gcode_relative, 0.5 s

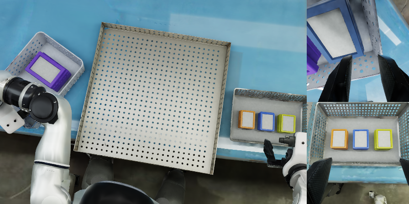R 270 -340 139, 61 12 -78, 16 -99 -3, 85. L 193 397 95, 6 20 -98, -78 63 8, 31. Camera 135 -35 966, 19 5 -98, 25 -97 0

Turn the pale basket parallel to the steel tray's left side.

T1 G91 G1 X0.0 Y0.0 Z0.0 A0.0 B0.0 C0.0 S84.7
T2 G91 G1 X-11.7 Y0.5 Z1.0 A-1.1 B-2.4 C9.2 S29.5
